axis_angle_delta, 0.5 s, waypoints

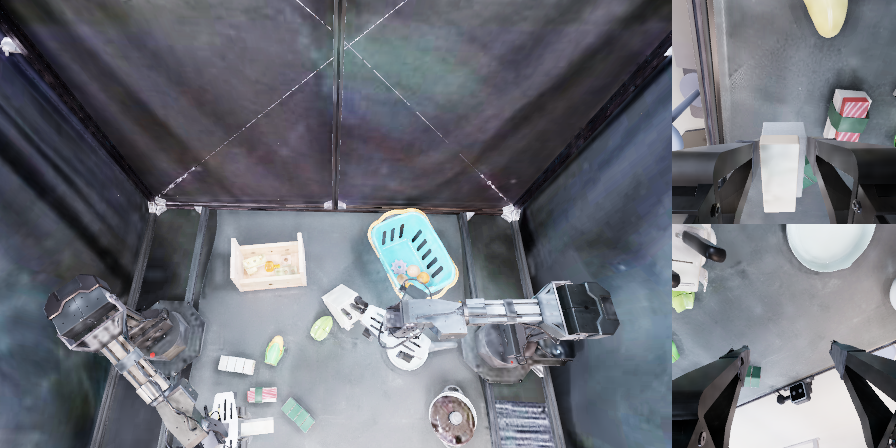R -36 -125 205, -9 4 -100, -51 -86 1, 62. L -218 202 94, 1 -22 -98, 99 12 -2, 33. Camera -172 5 1142, 43 -1 -90, 2 -100 2

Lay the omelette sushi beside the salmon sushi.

right position: 0.1 0.1 -0.4; rotation: -0.65 -0.11 0.75 0.7; gripper: 6.4
left position: 0.1 0.8 -1.2; rotation: 0.16 -0.40 -0.90 2.4; gripper: 0.0
